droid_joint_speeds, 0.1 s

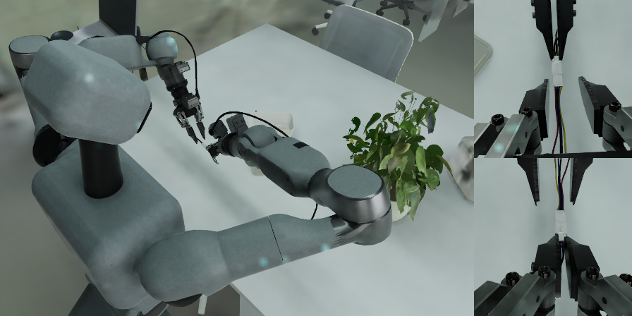R joints 46 59 -85 111 93 -19 -10, 390 169 149, 7 75 -66, 99 -10 -1, 8. L joints 121 17 -89 -103 -47 15 75, 389 211 163, -5 -57 -82, -100 8 1, 25. Camera -144 -518 999, 48 50 -72, 72 -69 0

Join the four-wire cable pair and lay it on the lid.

[-0.15, -0.10, -0.07, -0.03, 0.09, 0.07, 0.39, 1.00, -0.19, -0.06, -0.08, 0.16, 0.04, 0.01, 0.36, 0.74]
